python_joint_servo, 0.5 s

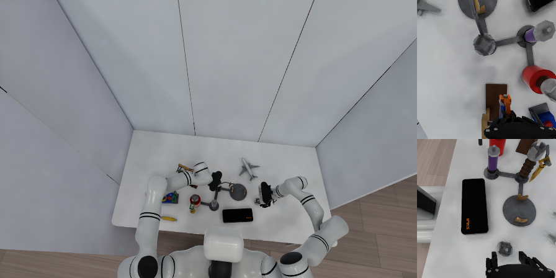R joints 30 81 -117 -72 -104 -73 106, 320 -251 62, 0 27 -96, 100 0 0, 50. L joints -82 -99 153 57 107 73 -133, 414 124 110, 19 20 -96, -91 40 -10, 8. Camera 27 21 1349, 46 1 -89, 1 -100 -1
right.servo_j([0.529, 1.415, -2.040, -1.261, -1.816, -1.280, 1.851])
right.gripper.move(0.050)
left.servo_j([-1.435, -1.719, 2.676, 0.986, 1.868, 1.270, -2.318])
left.gripper.move(0.008)

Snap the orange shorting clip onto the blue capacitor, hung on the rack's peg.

left.servo_j([-1.448, -1.759, 2.671, 0.894, 1.859, 1.253, -2.267])
left.gripper.move(0.000)
